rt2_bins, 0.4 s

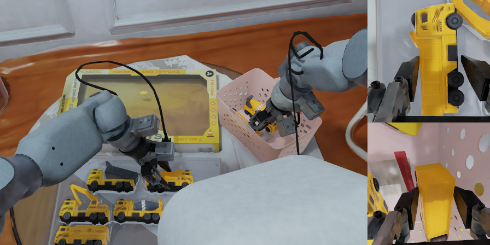R 590 -322 50, 17 32 -93, -31 91 26, 42. L 528 -55 42, -16 -42 -90, -93 36 0, 49. Camera -49 97 1043, 58 -20 -79, -32 -95 0

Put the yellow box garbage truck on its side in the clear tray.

0 128 115 166 120 125 120 255 127 128 146 128 128 128 129
